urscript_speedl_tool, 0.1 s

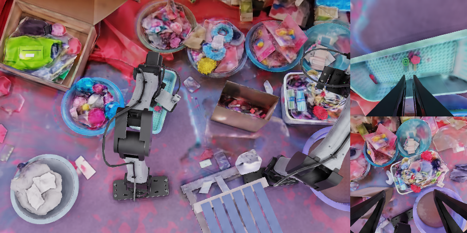R 507 874 383, 14 89 43, 94 2 -35, 98. L -69 1126 426, 0 100 4, -48 3 -88, 17. Camera 1178, 1 95 30, 100 -1 0

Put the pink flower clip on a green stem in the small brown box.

speedl(in_tool([0.000, 0.000, 0.000, 0.00, 0.00, 0.00]), a=5) # right
rq_move(0) # right
speedl(in_tool([0.000, 0.000, 0.000, 0.05, -0.03, -0.05]), a=5) # left
rq_move(209) # left
